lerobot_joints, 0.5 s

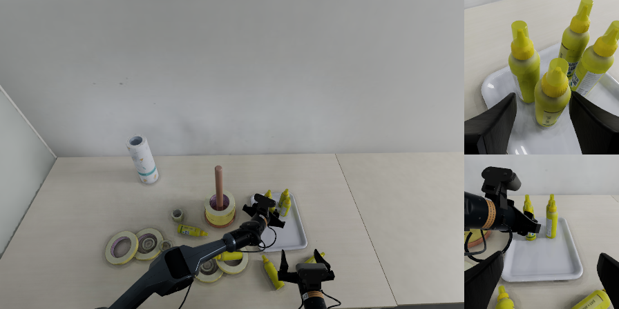R joints 0 1 2 5 19 -3, 181 -297 162, 96 -3 -27, -3 -100 0, 100. L joints -62 146 -122 52 32 -69, 393 -235 74, 71 -40 -59, -49 -87 0, 55. Camera -92 -54 963, 66 -4 -75, -4 -100 2
{"right_j1.pos": -0.5, "right_j2.pos": 1.2, "right_j3.pos": 1.8, "right_j4.pos": 4.5, "right_j5.pos": 19.0, "right_j6.pos": -2.5, "right_grip.pos": 100, "left_j1.pos": -62.5, "left_j2.pos": 146.2, "left_j3.pos": -122.0, "left_j4.pos": 52.0, "left_j5.pos": 32.3, "left_j6.pos": -69.4, "left_grip.pos": 55}

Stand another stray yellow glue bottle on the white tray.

{"right_j1.pos": -0.5, "right_j2.pos": 1.2, "right_j3.pos": 1.8, "right_j4.pos": 4.5, "right_j5.pos": 19.0, "right_j6.pos": -2.5, "right_grip.pos": 100, "left_j1.pos": -63.0, "left_j2.pos": 122.1, "left_j3.pos": -95.9, "left_j4.pos": 43.3, "left_j5.pos": 34.4, "left_j6.pos": -49.3, "left_grip.pos": 55}
